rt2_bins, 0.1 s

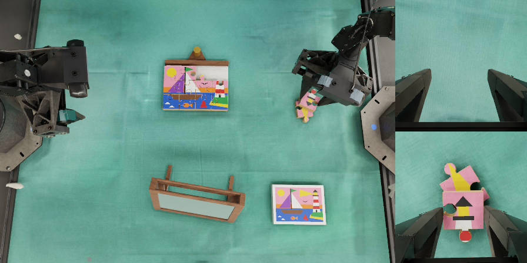R 68 -247 34, -37 16 -92, 44 90 -2, 37. L 31 247 113, 4 -29 -96, -99 -15 1, 51. Camera -133 8 664, 19 1 -98, 1 -100 0

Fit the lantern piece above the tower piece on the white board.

0 128 128 132 129 127 128 153 128 128 128 128 128 128 53
